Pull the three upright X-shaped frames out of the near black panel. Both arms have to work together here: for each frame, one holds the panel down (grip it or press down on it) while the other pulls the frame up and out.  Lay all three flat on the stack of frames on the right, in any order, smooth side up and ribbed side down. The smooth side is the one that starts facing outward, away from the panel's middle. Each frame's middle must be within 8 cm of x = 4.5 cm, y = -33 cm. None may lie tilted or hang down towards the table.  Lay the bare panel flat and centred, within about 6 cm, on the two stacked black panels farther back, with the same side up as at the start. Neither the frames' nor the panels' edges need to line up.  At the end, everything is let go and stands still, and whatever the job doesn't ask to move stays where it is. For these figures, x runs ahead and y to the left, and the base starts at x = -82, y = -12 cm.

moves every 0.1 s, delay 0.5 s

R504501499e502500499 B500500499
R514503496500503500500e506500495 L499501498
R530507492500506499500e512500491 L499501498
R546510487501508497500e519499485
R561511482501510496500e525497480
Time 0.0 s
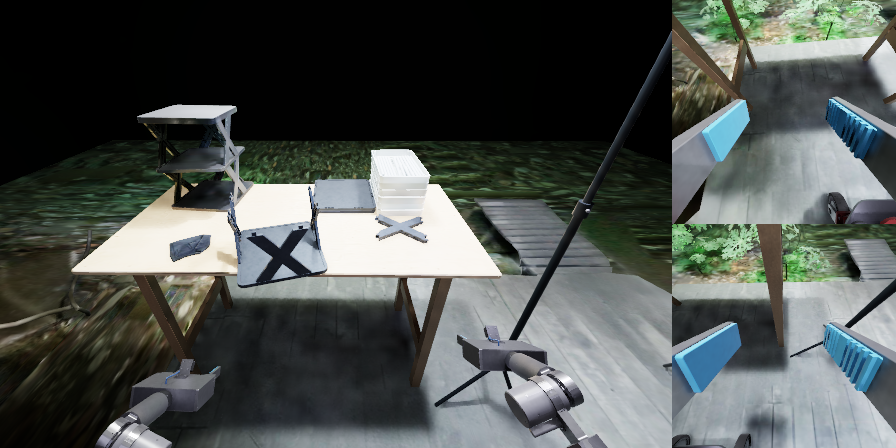C533 R600670366501567575600501497074e607632245 L413687354500567574600503497075e408635232 E500532

R573510477501511495500e531495476
R584505472502512494500e536491472
R590499466502511493500e540486468
R593492463503510491500e542480466
R595482461504509490500e545473464
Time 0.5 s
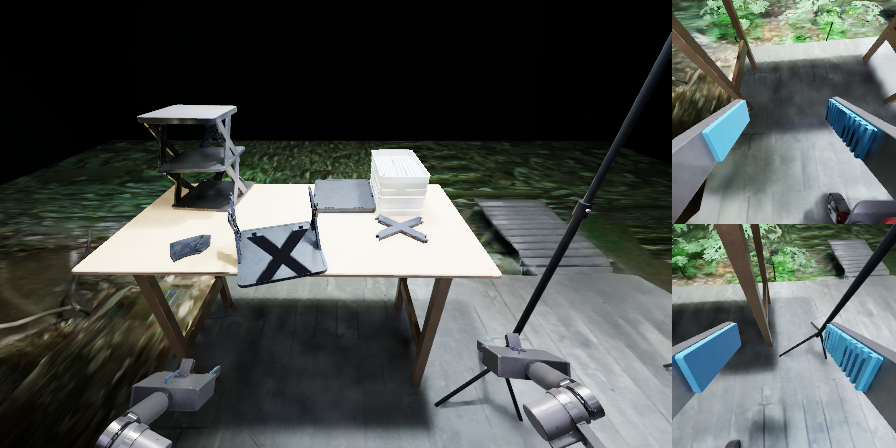C533 R621674361513565575599497485074e616630239 L413687354500567574600503497075e408635233 E500532

R591471460504507489500e545465465
R586461463503504489500e545457467
R576453468503500489500e544449470
R563446475503497489500e540443475
R549444482500494490500e536437482
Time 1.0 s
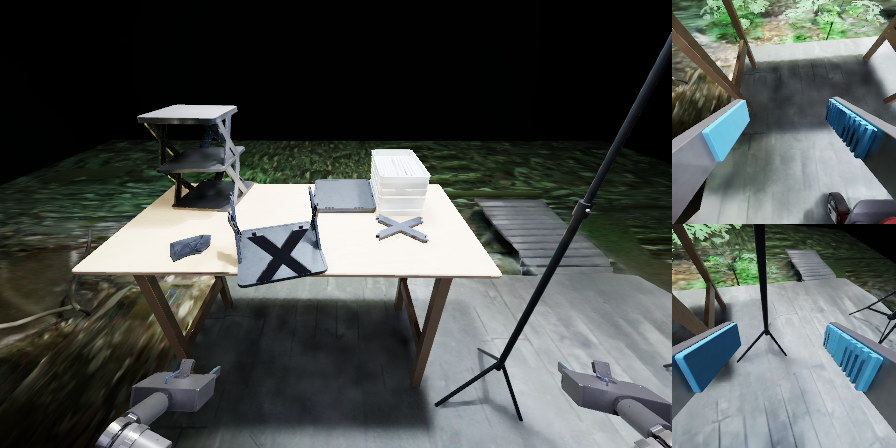C533 R670671343537557573592485464074e636620223 L413687354500567574600503497075e408635232 E500532

R535441492497491491500e532431491
R521443501496489493500e527428500
R506450507493487495500e521427508
R493457514490486495500e515429517
R482466518489487497500e509432526
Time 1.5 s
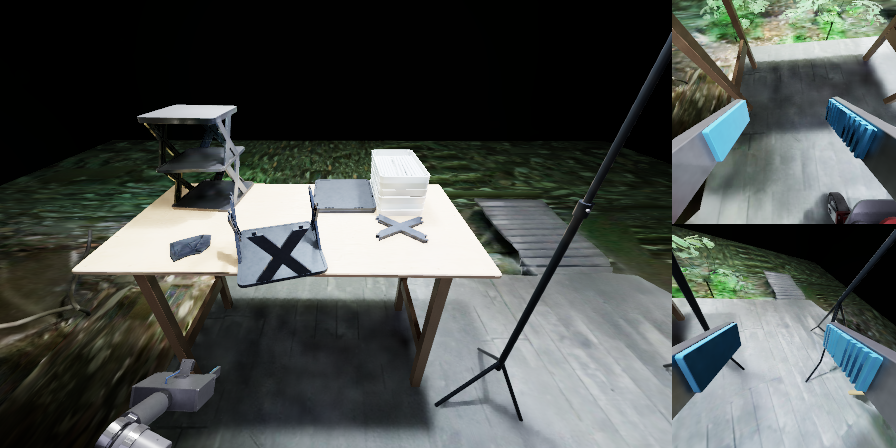C533 R708645327547544576588470464074e658593209 L414687354500567574600503497075e408635233 E500532

R474477519486487498500e503436533
R467488518483488499500e497441539
R463496517482489499500e492448543
R461502514482490499500e488457545
R460510510482492500500e485465545
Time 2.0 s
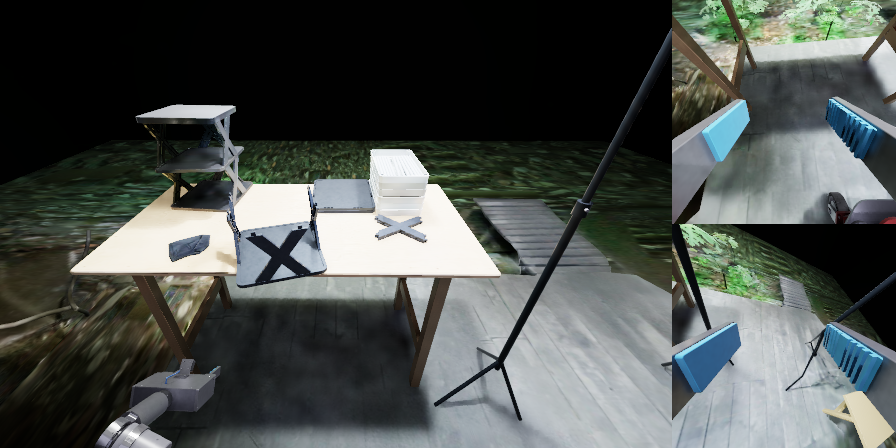C533 R710619332532552579591460489074e668556215 L413687354500567574600503497075e408635232 E500532

R462514506482494499500e483472544
R464517503483495498500e481478542
R467517501485496497500e481483539
R471516499487497498500e482488534
R475514498489497498500e484492529
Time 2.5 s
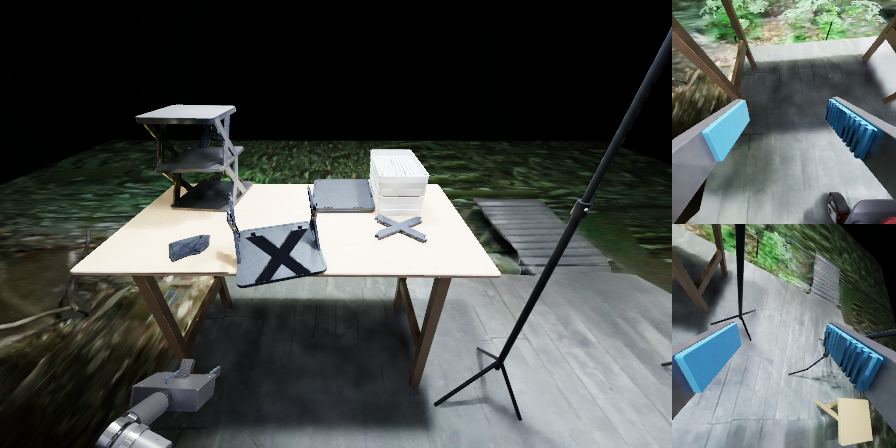C533 R691618340519576563590461520074e664530236 L413687354500567574600503497075e408635232 E500532

R481512497491499498500e487495522
R487509497493499499500e490498516
R492506497496499500500e495499508
R496503498e499500502
hold
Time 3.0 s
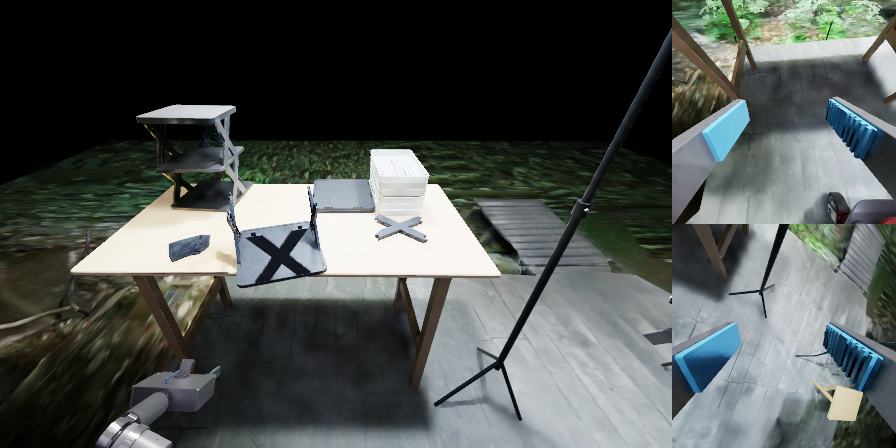C533 R674626341519589541587465536074e656521255 L413687354500567574600503497075e408635232 E500532

hold
hold
hold
R496500502501501501500e499499501
R486496510503504504500e497498503
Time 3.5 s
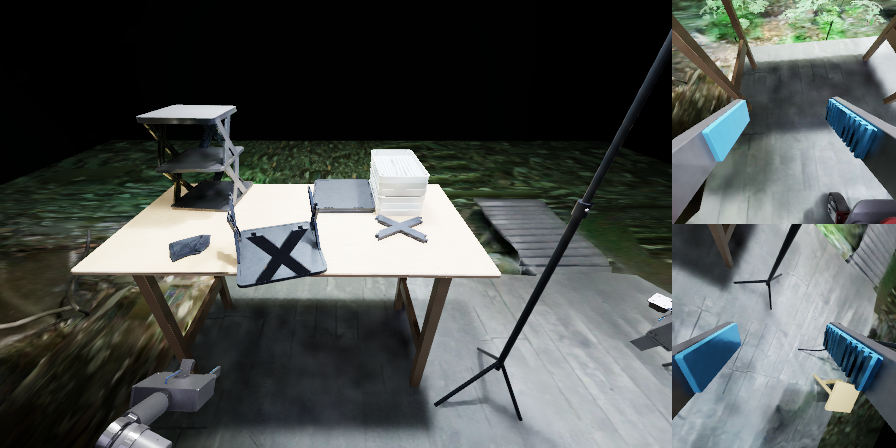C533 R671628340520591536586466539074e652519262 L413687354500567574600503497075e408635232 E500532

R473492519505507508500e494496506
R459488527507509512500e490495510
R447485533509512515500e487493512
R436481536509515519500e484493514
R426479537508516523500e481492516
R419477536507518526500e479492517
R413475532505520528500e477492517
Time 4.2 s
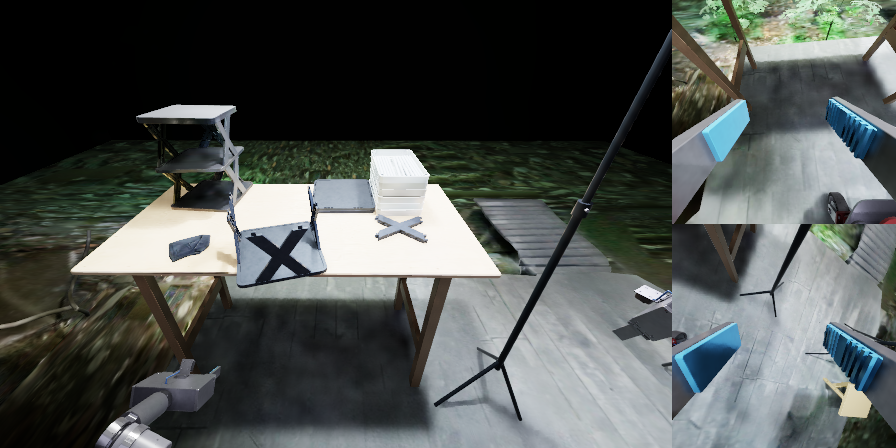C533 R659625347513591540593475528074e649518264 L413687354500567574600503497075e408635232 E500532

R408474527503520529500e474492518
R407475521500520531500e472493517
R409477515497521532500e472494516
R412480508494522532500e472496515
R416483502491520530500e472496514
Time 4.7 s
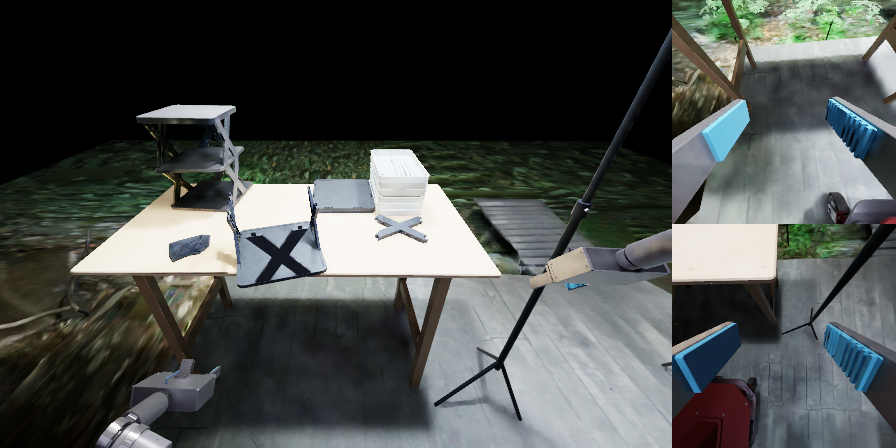C533 R618613367489584553598518493074e638514273 L413687354500567574600503497075e408635232 E500532

R422485497489519528500e472497513
R429489492487518526500e473498511
R437493489486517523500e475499509
R445496487487515520500e478499507
R455498486488512516500e482500506
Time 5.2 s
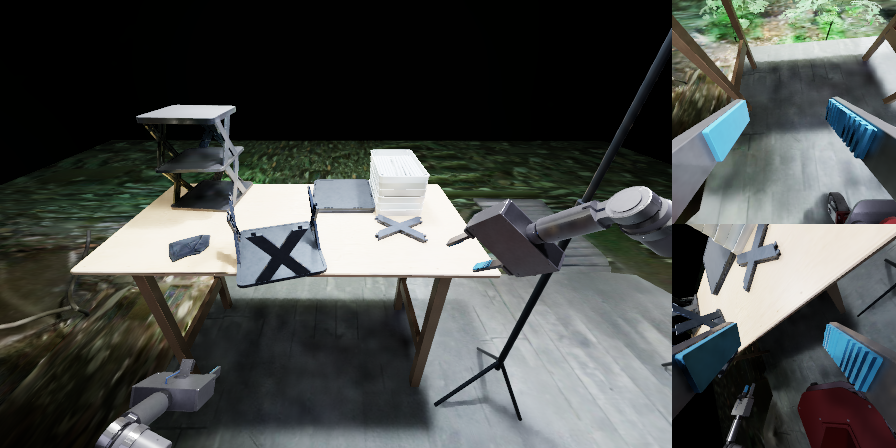C533 R570601375464573558561565455074e624511281 L413687354500567574600503497075e408635232 E500532

R466499488489511513500e485500504
R476500491493507509500e489500503
R487500495496504505500e494500502
R496500498498502502500e497500500
hold
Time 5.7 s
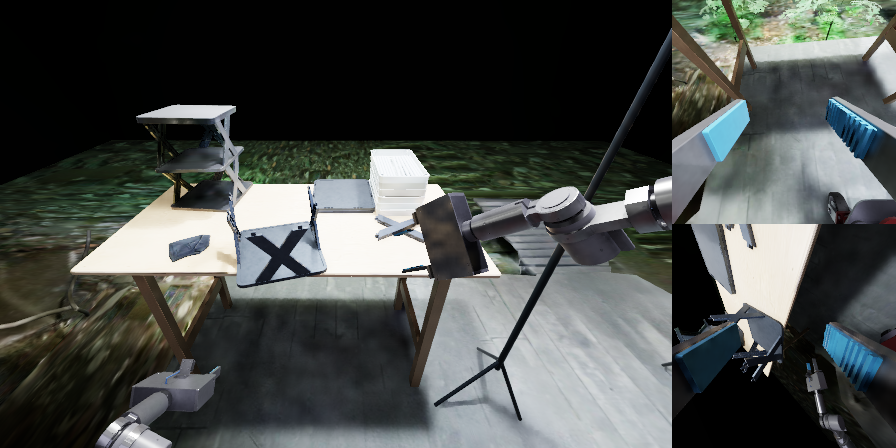C533 R537597369451569553512566426074e612511286 L413687354500567574600503497075e408635232 E500532

hold
hold
hold
L503498503500500498500e501500503
L513492512500498494500e503500512
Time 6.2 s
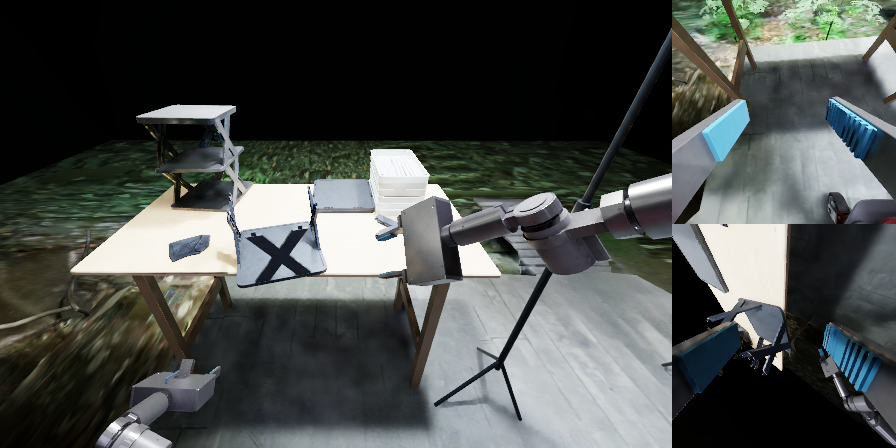C533 R530597367448568552501561421074e607511287 L413687354500567574600503497075e408635233 E500532

L528483523500497488500e506499524
L543472531499498482500e509497534
L557460537498499478500e512494544
L571447538497500475500e515489551
L583434535496503474500e516483556
L592420527496508475500e517476559
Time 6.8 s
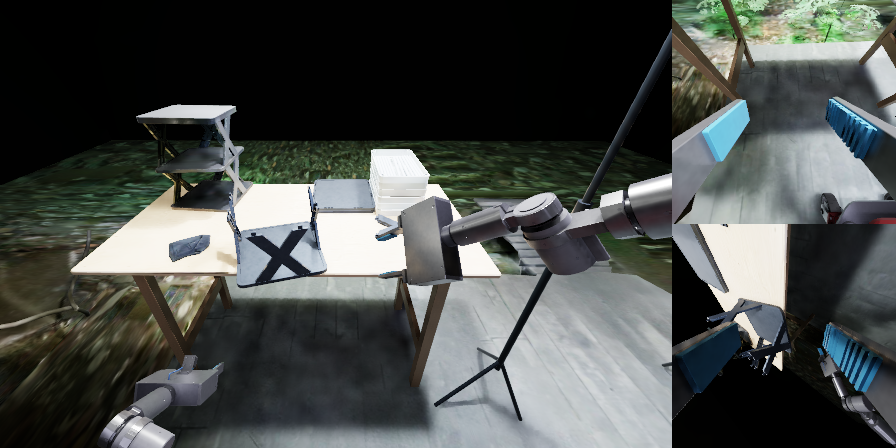C533 R530597367448568552501561421074e607511287 L419683359504567574600494500075e410634239 E500532

L596407515495512477500e518468560
L596401499493515480500e519460559
L592398483493519484500e519454555
L582402466494521489500e519450548
L570411452494521494500e518448541
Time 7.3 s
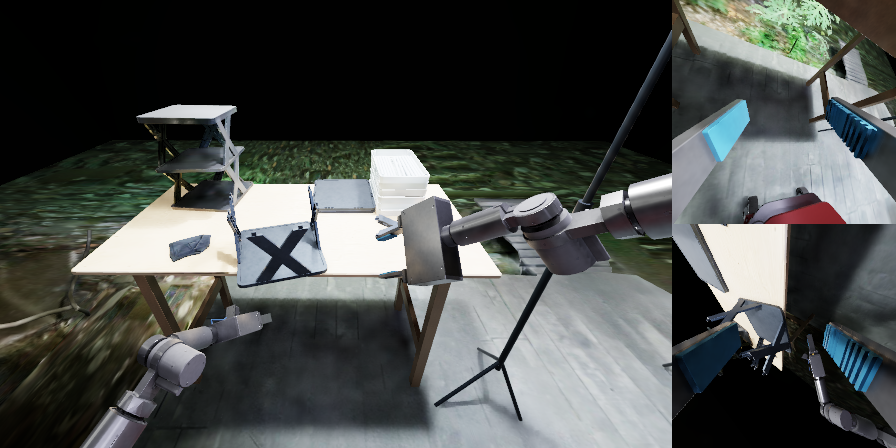C533 R530597367448568552501561421074e607511287 L460653376538563568586450499075e418626265 E500532

L556424445496520500500e517447534
L542437442497519503500e515449526
L529451447498516505500e513455519
L518464455499512506500e511462513
L511476465500509506500e508472508
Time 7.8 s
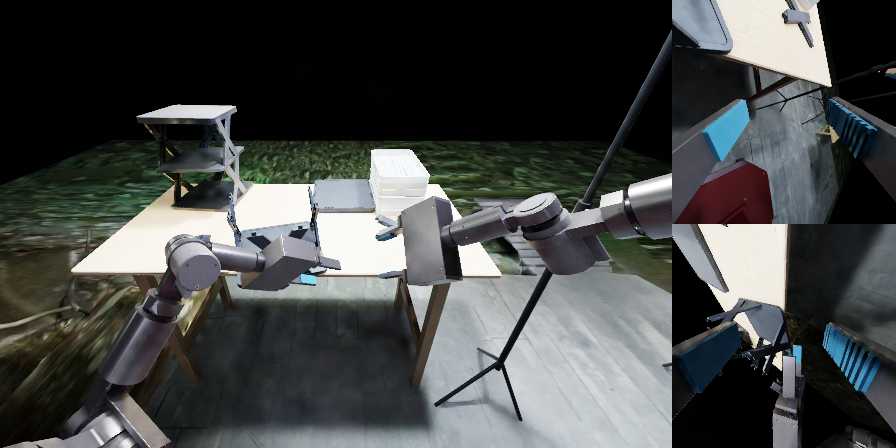C533 R530597367448568552501561421074e607511287 L507603363573557539566427482075e428603291 E500532

L505487481500505504500e504483504
L502496493e501495501
hold
hold
hold
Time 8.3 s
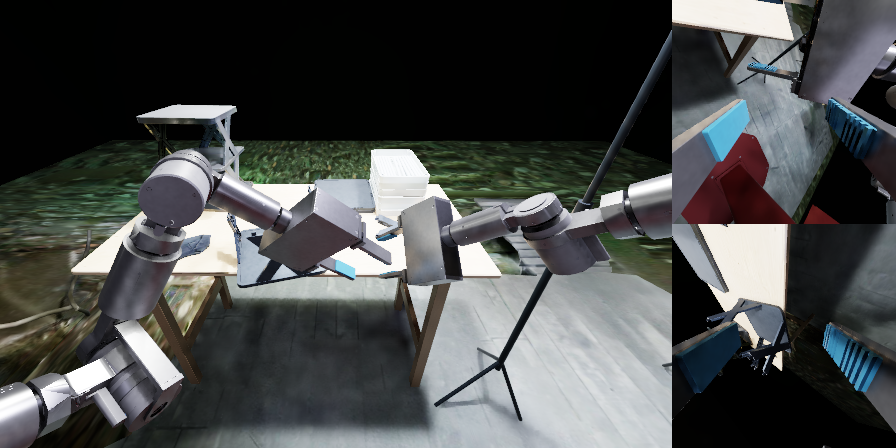C533 R530597367448568552501561421074e607511287 L521579336574565516566432467075e434583301 E500532

hold
B505499503
B510498505
B515498508
B517497509
B518497509
B517497509
B517497509
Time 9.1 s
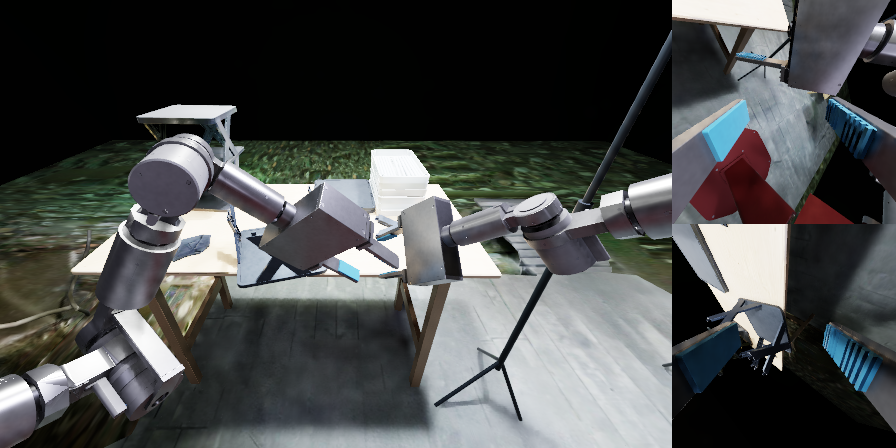C533 R530597367448568552502561421074e607511289 L522578335574566515566433466075e435579303 E500532

B517497509
B518497510
B518497510
B518497510
B518496509
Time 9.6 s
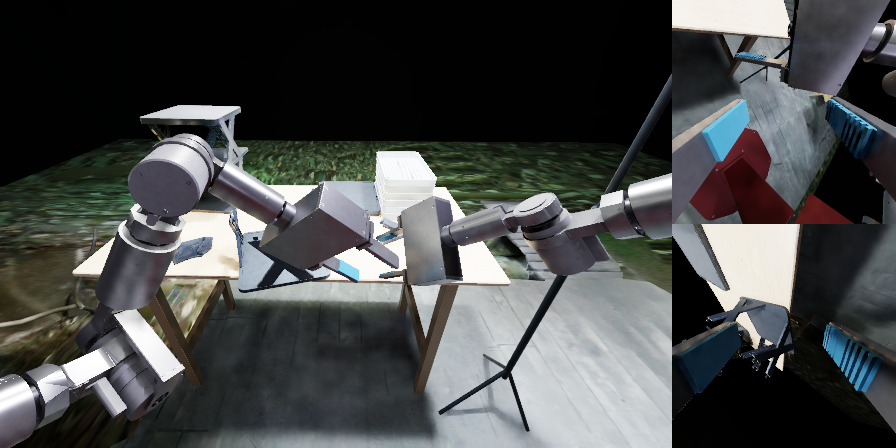C533 R524596370448568551502561421074e602510291 L516577338574566515567433467075e430578305 E500532

B517496509
B517496510
B517497510
B517497509
B518497509
